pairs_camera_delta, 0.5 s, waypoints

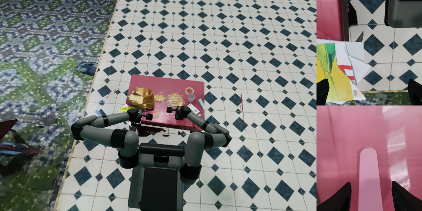R 159 92 1357, -14 44 89, 15 -88 46, 45. L -150 112 1215, -2 47 88, -9 88 -47, 89. Camera 1259, 2 -47 -88

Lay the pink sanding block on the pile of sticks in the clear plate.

R: position x=-1 y=+2 z=+1 rotation rx=+0.0 ry=-0.1 rz=+0.0 grip=-31
